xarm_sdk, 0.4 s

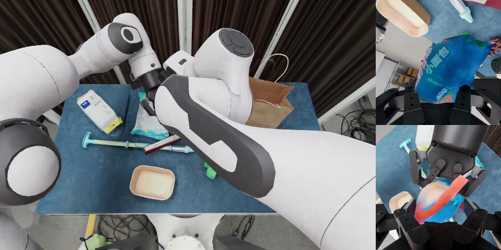R 485 32 304, 10 39 -91, 79 -59 -17, 76. L 482 51 248, -74 -40 -54, 61 -75 -26, 45. Camera 175 -19 872, 41 1 -91, 2 -100 -1
right.set_servo_cartesian([485.0, 31.6, 304.0, -169.5, -21.6, 49.4])
right.set_gripper_position(763)
left.set_servo_cartesian([481.7, 50.6, 247.9, -153.9, 52.9, 60.2])
left.set_gripper_position(453)

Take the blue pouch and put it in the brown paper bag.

right.set_servo_cartesian([483.8, 37.3, 284.3, -169.6, -21.8, 49.4])
right.set_gripper_position(760)
left.set_servo_cartesian([481.0, 51.1, 247.6, -153.9, 53.0, 60.3])
left.set_gripper_position(449)
